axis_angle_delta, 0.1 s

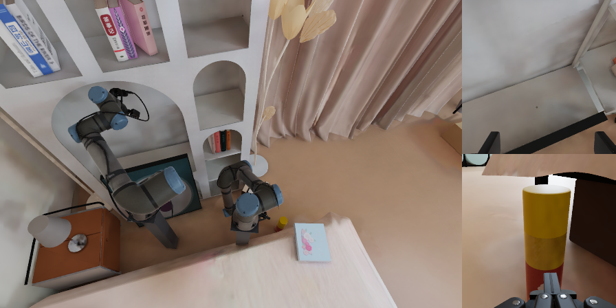R 239 -528 188, -27 -92 -30, -96 27 3, 0. L 373 375 1215, 46 1 -89, 2 -100 0, 88. Camera -476 -264 2142, 57 5 -82, 9 -100 0

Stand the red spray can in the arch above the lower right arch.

right position: -0.5 -0.9 -0.7; rotation: -0.92 -0.37 0.15 3.1; gripper: 0.0
